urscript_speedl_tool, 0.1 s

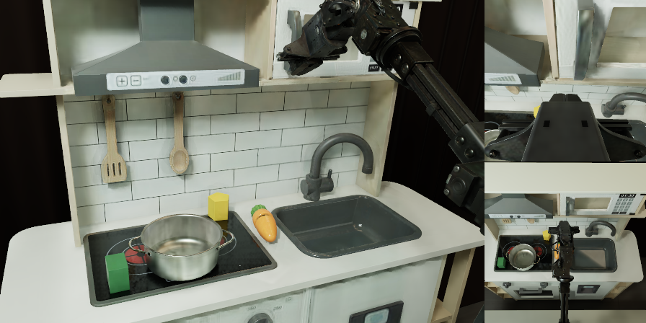R 86 100 643, -35 55 76, 91 1 41, 0. Camera 391, 1 37 93, 100 -3 0

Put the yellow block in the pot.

speedl(in_tool([-0.069, -0.049, 0.022, 0.10, -0.18, -0.18]), a=5)
rq_move(55)
